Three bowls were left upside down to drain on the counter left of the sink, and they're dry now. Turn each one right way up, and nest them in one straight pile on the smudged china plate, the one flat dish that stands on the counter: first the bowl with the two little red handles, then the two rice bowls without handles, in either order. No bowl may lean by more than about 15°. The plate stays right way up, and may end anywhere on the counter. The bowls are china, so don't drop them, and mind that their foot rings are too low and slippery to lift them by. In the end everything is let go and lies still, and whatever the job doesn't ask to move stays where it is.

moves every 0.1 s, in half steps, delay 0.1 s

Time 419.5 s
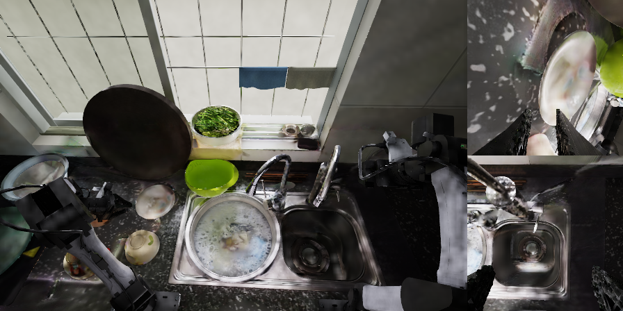C548 R598630345500590544600503495094 L397693359560571537563430533027

L508496497498498490500
L507492495497498492500
L507492495498498490500
L507492495498498490500
L507492495499498491500
L507492495498498490500
L507492495498498490500
L507492495498498490500
L507492495496498491500
L507492495498498490500
L507492495499498491500
L507492495499498491500
L507492495497498492500
L507492495497498492500
L523510498497496485500
L537524501496496481500
L543530502496496481500
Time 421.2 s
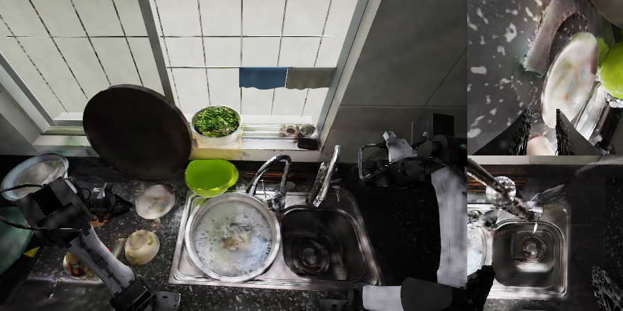C548 R598630345500590544600503495094 L397694360561570537562429534027

L544532503495496482500
L544526511498498487500
L535518512499498488500
L533516509499498488500
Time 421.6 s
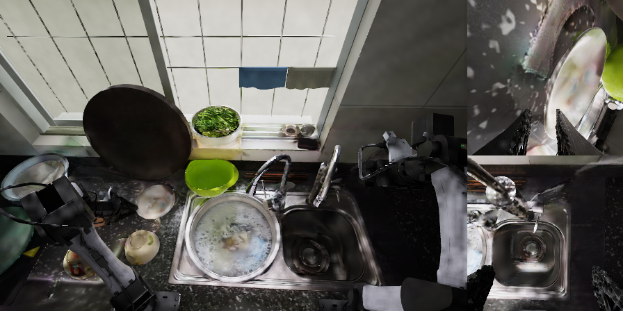C548 R598630345500590544600503495094 L401699360563569537559427535027

L529516507499498488500
L532516504498498490500
L532516504498500490500
L522508504497500492500
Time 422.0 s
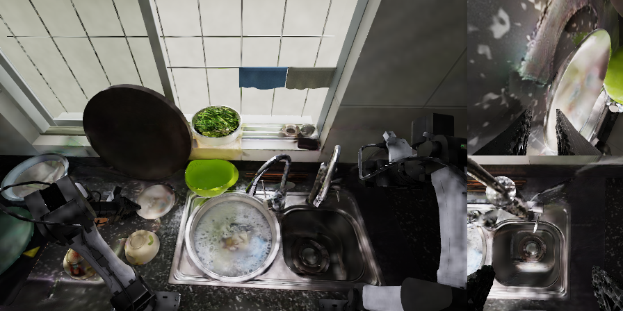C548 R598630345500590544600503495094 L403701362562569537559427535027

L511502502498500497500
L506500501499500498500
L506500498
L506500498
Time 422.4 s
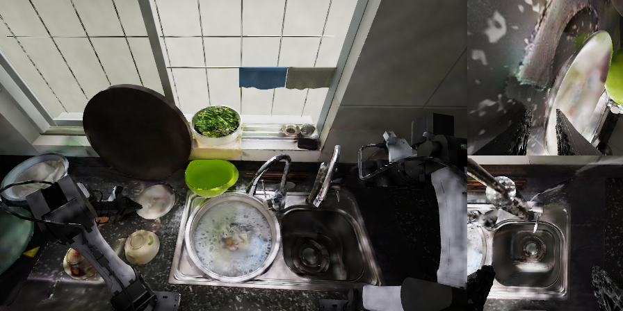C548 R598630345500590544600503495094 L403702362562569538559427535027

L508498497
L508498497
L508498497
L508498497
L508498497
L508498497
L508498497
L508498497
L508498497
L508498497
L505498497
L505498497
